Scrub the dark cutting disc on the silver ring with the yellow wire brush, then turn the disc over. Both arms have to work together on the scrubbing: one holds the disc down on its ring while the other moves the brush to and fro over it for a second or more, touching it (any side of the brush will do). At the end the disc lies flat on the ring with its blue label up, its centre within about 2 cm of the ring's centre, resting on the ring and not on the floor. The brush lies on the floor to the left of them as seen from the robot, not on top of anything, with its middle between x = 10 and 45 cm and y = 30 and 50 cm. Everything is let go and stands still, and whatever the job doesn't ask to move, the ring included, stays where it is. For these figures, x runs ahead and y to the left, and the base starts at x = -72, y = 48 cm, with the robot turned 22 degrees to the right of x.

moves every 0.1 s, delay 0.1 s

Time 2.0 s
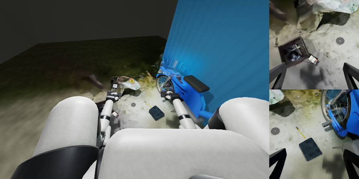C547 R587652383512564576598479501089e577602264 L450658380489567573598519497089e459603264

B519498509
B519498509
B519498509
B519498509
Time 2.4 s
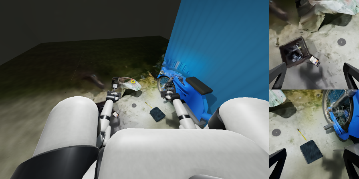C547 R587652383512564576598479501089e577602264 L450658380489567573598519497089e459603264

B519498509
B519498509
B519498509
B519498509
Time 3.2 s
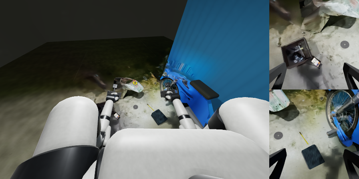C547 R587652383512564576598479501089e577602264 L450658380489567573598519497089e459603264

B519499509
B519499509
B520500509
B520500509
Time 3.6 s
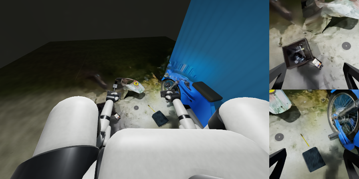C547 R587652383512564576598479501089e577602264 L450658380489567573598519497089e459603264

B520500509
B520499509
B519499509
B519499509
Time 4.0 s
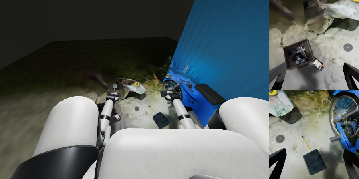C547 R587652383512564576598479501089e577602264 L450658380489567573598519497089e459603264

B519499509
B519500509
B519500509
B519500509
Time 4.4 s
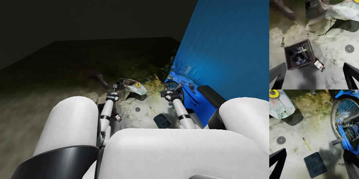C547 R587652383512564576598479501089e577602264 L450658380489567573598519497089e459603264

B519499509
B520499509
B520499509
B520499509
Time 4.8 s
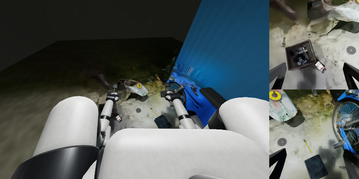C547 R587652383512564576598479501089e577602264 L450658380489567573598519497089e459603264

B519500509
B519500509
B519500509
B519499509
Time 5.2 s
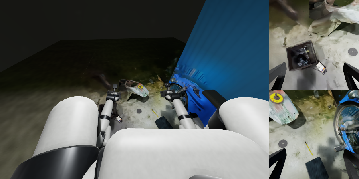C547 R587652383512564576598479501089e577602264 L450658380489567573598519497089e459603264

B520499509
B520499509
B520499509
B519499509
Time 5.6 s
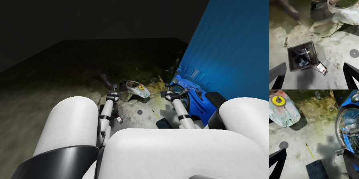C547 R587652383512564576598479501089e577602264 L450658380489567573598519497089e459603264

B519499508
B519500509
B519500509
B520500509
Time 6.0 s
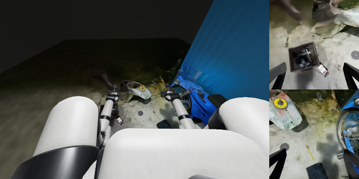C547 R587652383512564576598479501089e577602264 L450658380489567573598519497089e459603264

B520499509
B520499509
B519499509
B519499509
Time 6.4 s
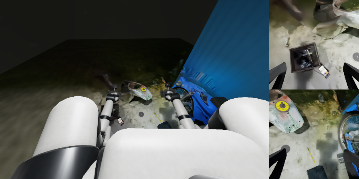C547 R587652383512564576598479501089e577602264 L450658380489567573598519497089e459603264

B519499509
B519499509
B519499509
B520500509
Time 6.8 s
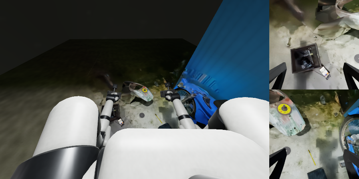C547 R587652383512564576598479501089e577602264 L450658380489567573598519497089e459603264

B520500509
B520500509
B520499509
B519499509
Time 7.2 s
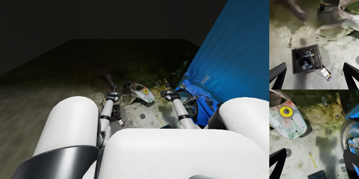C547 R587652383512564576598479501089e577602264 L450658380489567573598519497089e459603264

B519499509
B519499509
B519499509
B519499509
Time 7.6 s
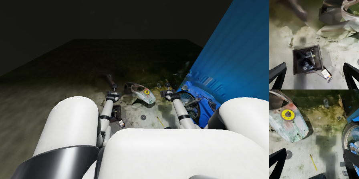C547 R587652383512564576598479501089e577602264 L450658380489567573598519497089e459603264

B520499509
B520499509
B520499509
B520499509
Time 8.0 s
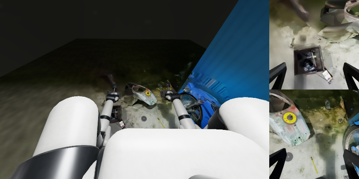C547 R587652383512564576598479501089e577602264 L450658380489567573598519497089e459603264

B519499508
B519499508
B519500509
B519500509
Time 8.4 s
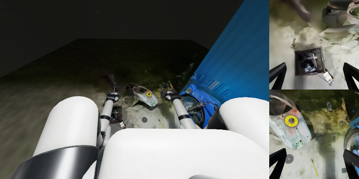C547 R587652383512564576598479501089e577602264 L450658380489567573598519497089e459603264

B519500509
B520499509
B515499506
B510499504
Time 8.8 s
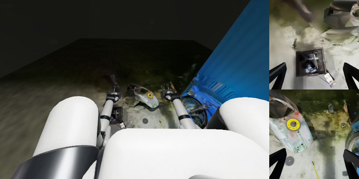C547 R587652383512564576598479501089e577602264 L450658380489567573598519497089e459603264

B505500502
hold
hold
hold
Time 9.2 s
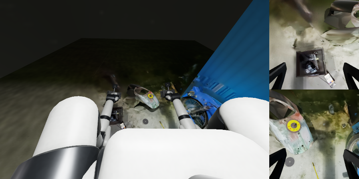C547 R587652383512564576598479501089e577602264 L450658380489567573598519497089e459603264

R503512498499499500460 L511507493500502501460
R506525496498499500460 L522515486500505502460
R508534494497498501466 L529522480499506502460
R509532494497498501486 L527520481499505502460
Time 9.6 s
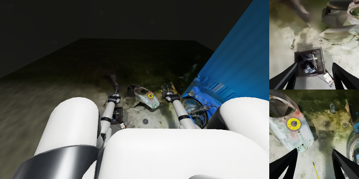C547 R588659382511565575598480503048e577602265 L457662377492567573598520492046e460604261

R510528496498499500500 L524516483500505502462
R507514501 L516508491501504501479
R505515500499499500500 L515511489500503502500e510505490
R506521500499498501500 L520514486500504503500e512506489
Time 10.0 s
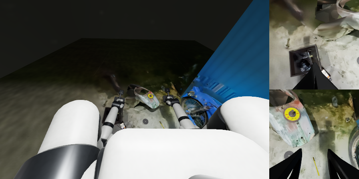C547 R591670379510568573598480505040e577601267 L465668371495568573596523486000e462606256

R510529496498498500500 L531518483500506501500
R506519497 L524513488499505500500
R504516500499499501500 L518512489499503501500
R505520502499498501500 L523515486500504501500
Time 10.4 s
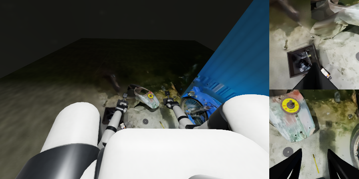C547 R594680377509570571598481507040e576599272 L473674366498568573595525479000e465608253

R511524499 L529519482500506501500e514505489
R503516499498499501500 L519515486499504501500e513504491
R492502506 L509507494
R491507509501497501500 L515507494500502500500
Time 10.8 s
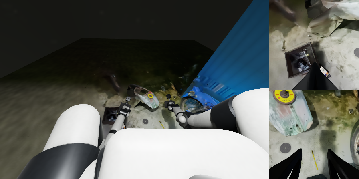C547 R599689374509573568598481508040e573593283 L480679360500568573593527475000e468610249

R499520501500497501500 L524513488500505501500
R504521499 L519514489500504501500
R506526497498499500500 L514520487499503502500
R505519498 L507513492e506521489
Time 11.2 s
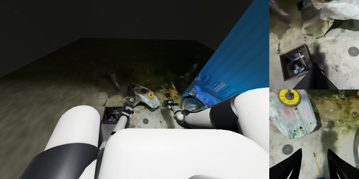C547 R597688376506573569598482511040e571591285 L489678357504568573591527469000e469610247

R507525497498499501500 L517514490500503501500e508525487
R507529494497498501500 L526520484499505500500
R507524496 L519516489500504500500
R507527497 L517518488500504501500
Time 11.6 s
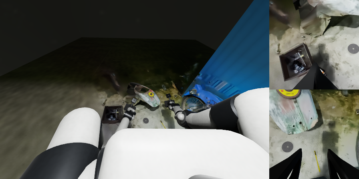C547 R599689374504574567598483513040e572591284 L495675353506568573589529465000e470610243

R505520497 L509512492
R507525497498499500500 L518515490500504501500
R507528495497498500500 L523519485500504502500e507527489
R508524497 L515516489500503502500e507524489
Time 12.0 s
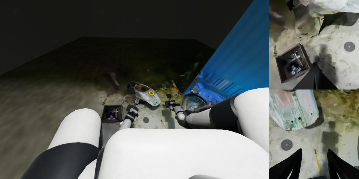C547 R601690373503575566598484514040e572591284 L501672349508568572587531461000e470610240

R509526497498499500500 L516520487498503501500
R506519498 L514510494
R508524497498499500500 L521513491500504500500
R509527494497499500500 L522518487500505501500
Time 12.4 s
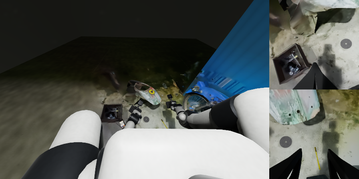C547 R603690372502577564597484516040e574591284 L507670345510570571584532457000e471610237

R508523497 L517515489500504501500
R509525498498499500500 L515518487500503502500e505525491
R506518500 L510511493e505520492
R508522497498499500500 L518517488499504500500
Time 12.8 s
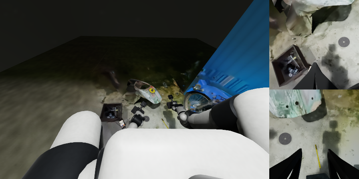C547 R605691370501579562597485518040e575591284 L513667341511569571581535453000e472610235

R507516499 L514512492499503499500
R505510500e502511500 L506507498e498512501
R505515499499499500500 L510511494500502501500
R505513500 L509509494
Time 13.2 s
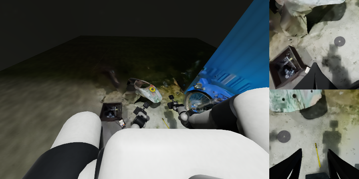C547 R606691369501579561597485518040e575591283 L518666338514570570580534450000e472610234

R504510500e502511501 L506506497e496511502
R505515498499499500500 L508510495501502502500
R505513499 L507508496501502502500
R507522495498499500500 L510520494501506502500
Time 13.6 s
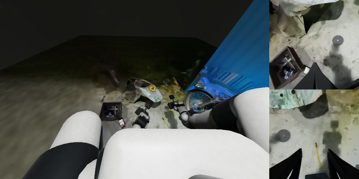C547 R607691369500580560597486519040e576591283 L522664336515570569578535448000e472610235

R505519498 L503517497501504502500
R507525495497499500500 L506524496501506504500
R506519498 L506518497501505502500
R507522498498499500500 L505520497501505502500e498523499
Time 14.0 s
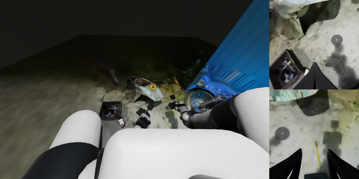C547 R609691368499581559597486521040e577590283 L525663334518570570573538443000e470609235

R507526496498498500500 L502530497501508505500e494525501
R506522497 L503523497500506503500
R507525494497499500500 L501528498501507503500
R504519497 L501519500501505503500
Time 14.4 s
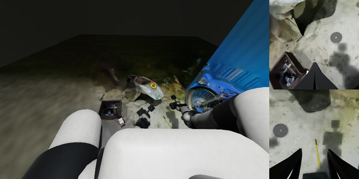C547 R611691367498582557597487522040e578590283 L526664333520570569566542438000e468609236

R506523496498499500500 L500527499501507504500
R504516499 L502519498501506502500
R503511499 L499514499500503502500
R504517496498499500500 L500520499501506503500
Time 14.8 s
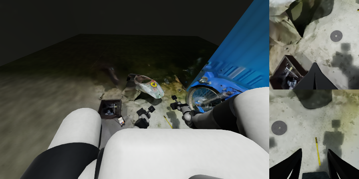C547 R613690366497583556596488523040e579590283 L526664333522569569561545435000e465608238

R504516497498498501500 L502517500501505503500
R506523495497498501500 L499529498501507505500
R506518497 L501521498500505503500
R507523496 L498529499500507504500
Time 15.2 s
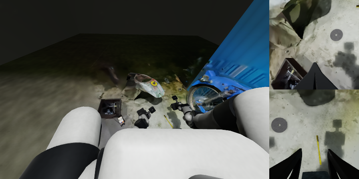C547 R614691364495584554596489525040e580589283 L526665333524569568554549431000e462607240

R505517499499499500500 L500519500501505502500
R503512500 L499513499500503502500
R504516497498499500500 L501520498501506503500
R505514499 L502516500501505502500
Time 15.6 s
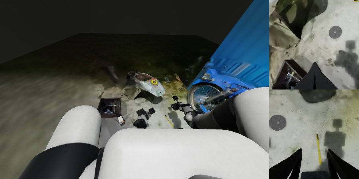C547 R615691364495585553596490526040e581589283 L526666333526569567548551429000e460607241

R507521496498499500500 L498527500501507504500
R505517498 L500521498500505503500
R506522496498499500500 L499528498501507504500
R504517498 L501519498501505503500
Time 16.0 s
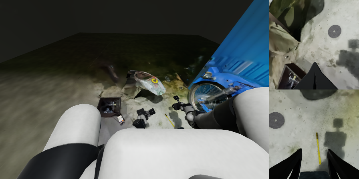C547 R617690363494585552596490527040e582589283 L526667333528569567540555426000e457605244

R504512498 L499514499500503502500
R504517496498499500500 L500520499501506503500
R504515497497498500500 L500517500501505503500
R506523495497499500500 L498529498500507505500
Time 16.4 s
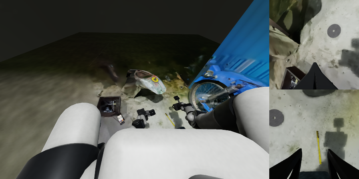C547 R618690362493586550596491528040e582589282 L526667333530569566534557425000e455605245

R506517498 L501521497500505503500
R506522497498499500500 L499527499501507504500
R505517498 L500519499501505503500
R504511499 L499514499500502502500
